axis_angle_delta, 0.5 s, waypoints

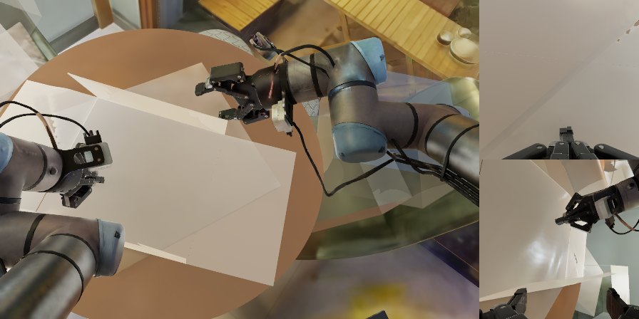R 570 -126 204, 34 74 -58, 25 53 81, 87. L 551 116 44, 19 -37 -91, 82 -46 35, 0. Camera 217 52 751, 36 -31 -88, -36 -91 18

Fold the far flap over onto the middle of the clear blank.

right position: -2.4 2.3 -2.6; rotation: -0.89 0.45 0.00 3.9; gripper: 8.8
left position: -0.1 0.1 -0.2; rotation: 0.46 0.88 0.14 0.3; gripper: 0.0
